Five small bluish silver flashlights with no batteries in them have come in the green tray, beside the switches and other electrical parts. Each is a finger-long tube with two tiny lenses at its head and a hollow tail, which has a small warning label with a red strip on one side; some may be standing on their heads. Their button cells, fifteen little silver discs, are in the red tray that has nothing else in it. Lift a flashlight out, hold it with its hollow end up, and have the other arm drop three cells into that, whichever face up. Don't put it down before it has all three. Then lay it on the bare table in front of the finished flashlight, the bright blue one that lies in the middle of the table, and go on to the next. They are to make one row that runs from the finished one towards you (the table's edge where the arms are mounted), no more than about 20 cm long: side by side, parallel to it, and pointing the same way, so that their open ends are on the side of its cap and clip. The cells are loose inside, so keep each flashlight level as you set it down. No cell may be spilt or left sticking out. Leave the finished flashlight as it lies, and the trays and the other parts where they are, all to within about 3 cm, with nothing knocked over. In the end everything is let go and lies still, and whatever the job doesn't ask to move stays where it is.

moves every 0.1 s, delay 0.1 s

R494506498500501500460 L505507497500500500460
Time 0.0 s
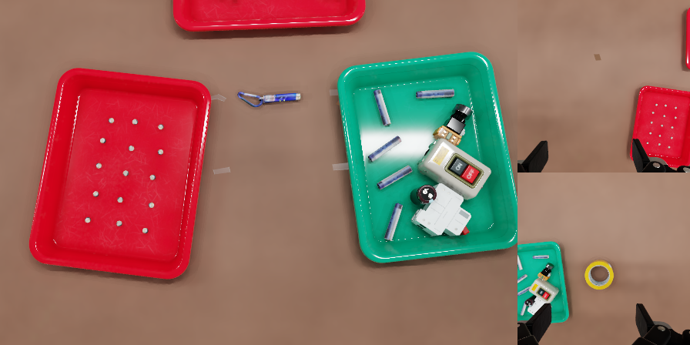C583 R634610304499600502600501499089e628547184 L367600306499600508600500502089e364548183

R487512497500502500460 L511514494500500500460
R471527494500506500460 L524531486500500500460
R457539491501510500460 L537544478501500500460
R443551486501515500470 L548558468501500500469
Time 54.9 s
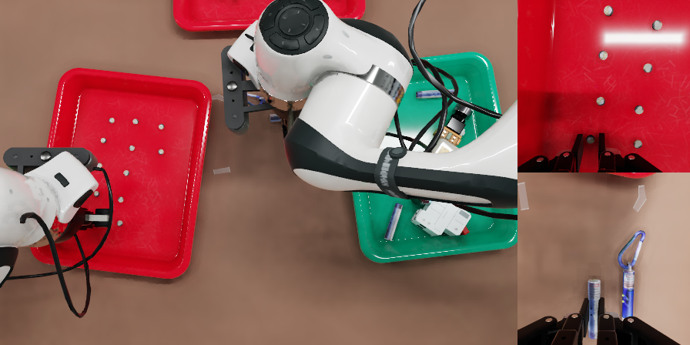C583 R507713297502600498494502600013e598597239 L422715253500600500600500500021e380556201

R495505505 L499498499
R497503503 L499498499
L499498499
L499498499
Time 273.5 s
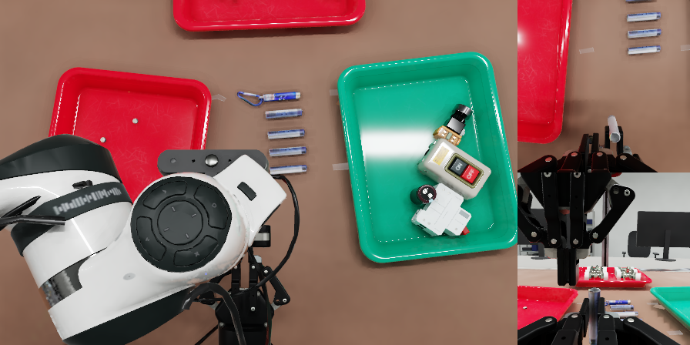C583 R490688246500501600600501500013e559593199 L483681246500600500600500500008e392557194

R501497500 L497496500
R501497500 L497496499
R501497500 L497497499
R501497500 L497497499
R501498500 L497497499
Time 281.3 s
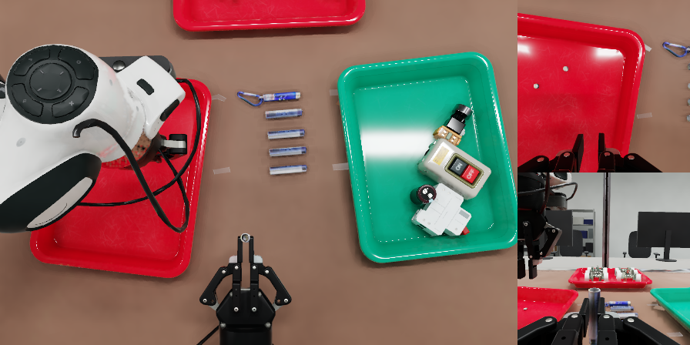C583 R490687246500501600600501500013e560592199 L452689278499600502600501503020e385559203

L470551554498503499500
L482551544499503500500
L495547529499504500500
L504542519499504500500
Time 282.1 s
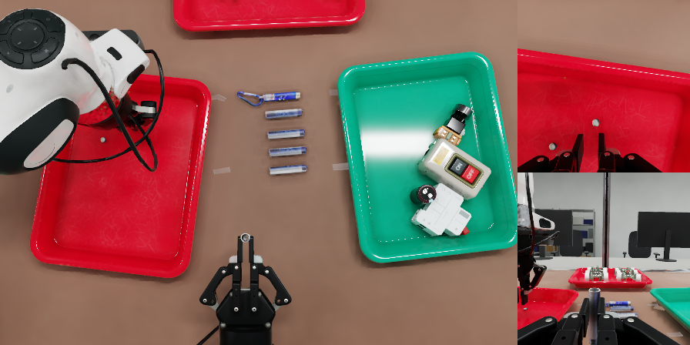C583 R490687246500501600600501500013e560592199 L439710293500600500600500503020e385570219

L505515509500503500500
L505514509500503500500
L505513508500503501500
L505512508500503501500
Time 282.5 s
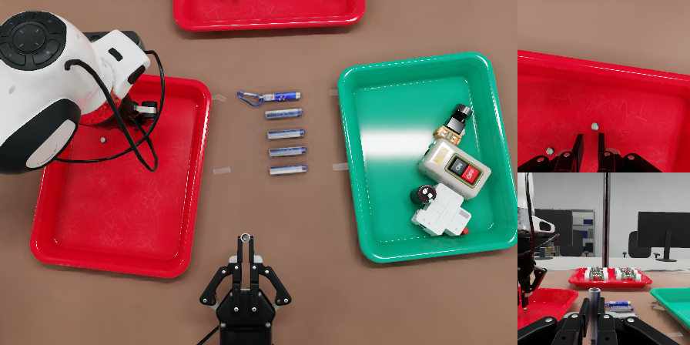C583 R490687246500501600600501500013e560592199 L439711294501600501600499503020e385571220

L505512508500503501500
L505511508500503501500
L505511508500503500500
L505511507
L504508505
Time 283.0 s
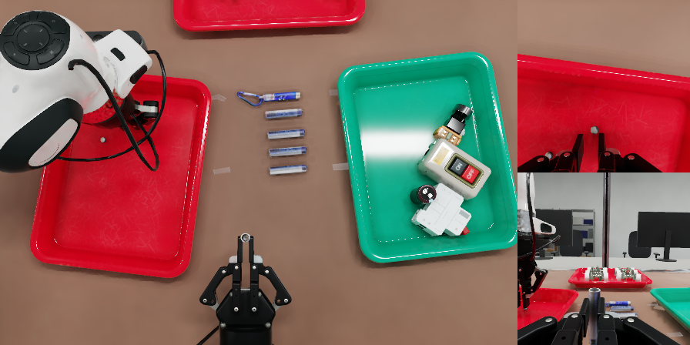C583 R490687246500501600600501500013e560592199 L440713295500600501600500502020e385572221

L503505503
L501501502
L500497500
L499497499
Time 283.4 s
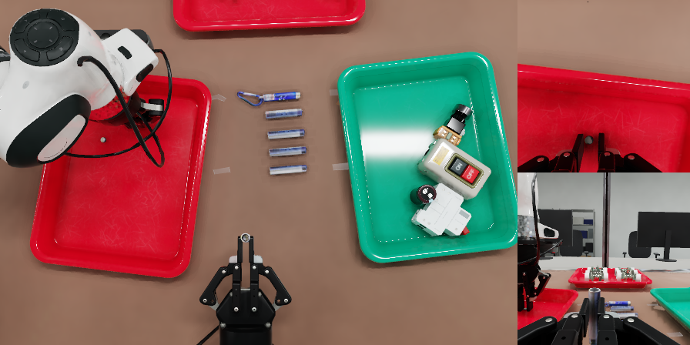C583 R490687246500501600600501500013e560592199 L441715296501600501600499500020e386574223

L498497498
L498497498
L498497498
L498497498
L498497498
L498497498
L498497498
L498497498
L498498498
L498498498
L498499497
L498499497
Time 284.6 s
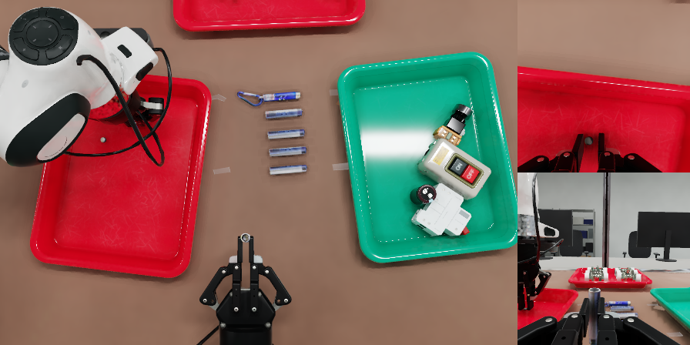C583 R490687246500501600600501500013e560592199 L441714297501600501600499500020e386574222

L498500496
L498500497
L499500498
hold
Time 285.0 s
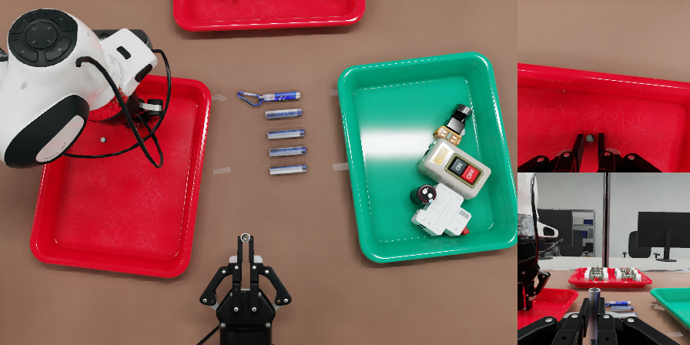C583 R490687246500501600600501500013e560592199 L440714296500600501600500500020e386574222

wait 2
L500501500
L500502500
L500503500
L501503500
L501503501
L501502501
L501502501
L502502501
L502502501
L501502501
L501502501
L502502501
L502502501
L502502501
L502502501
L502502501
L501502501
L502502501
L502502501
L501502501
L501501501
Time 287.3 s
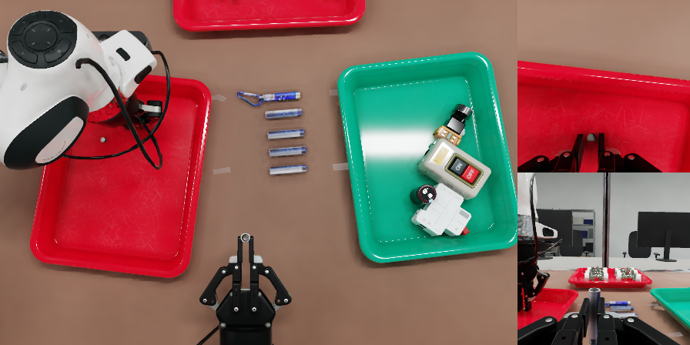C583 R490687246500501600600501500013e560592199 L440715295500600501600500500020e386574222

hold
hold
hold
L501500501500500500482
L501500501500500500482
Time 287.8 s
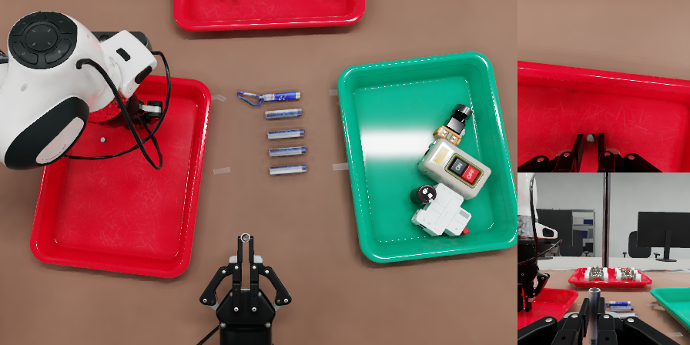C583 R490687246500501600600501500013e560592199 L440715295500600501600500500019e386574222

L501500501500500500484
L501500501500500500495
L501500501500500500495
L501500501500500500495
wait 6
